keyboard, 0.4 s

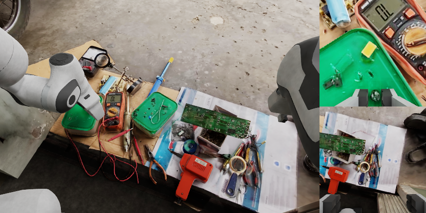R 344 469 268, -3 100 0, 98 3 -18, 78. L -291 759 487, 0 100 0, 75 0 -66, 15. Camera 840, 0 83 55, 100 0 0

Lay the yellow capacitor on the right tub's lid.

L> d6 r14 w10 k1 e6 j1 z3
